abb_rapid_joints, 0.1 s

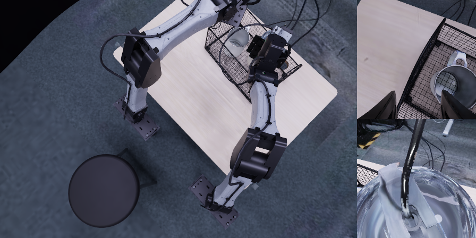R joints 31 123 95 -4 11 7, 540 57 156, 81 26 -52, 31 -95 0, 87. L joints -6 108 106 -57 -17 -25, 472 231 227, 53 24 -82, 40 -91 -1, 42. Camera 13 -14 913, 12 13 -99, 73 -68 0
T_ROB_R: MoveAbsJ [31.0,122.9,94.8,-3.8,11.1,6.9], vmax, fine, tool0;
T_ROB_R: g_MoveTo 86.9;
T_ROB_L: MoveAbsJ [-5.8,107.7,105.8,-56.8,-16.8,-24.7], vmax, fine, tool0;
T_ROB_L: g_MoveTo 41.5;

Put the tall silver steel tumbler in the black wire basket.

T_ROB_R: MoveAbsJ [31.0,123.2,92.7,-4.1,11.1,7.0], vmax, fine, tool0;
T_ROB_R: g_MoveTo 98.2;
T_ROB_L: g_MoveTo 42.3;
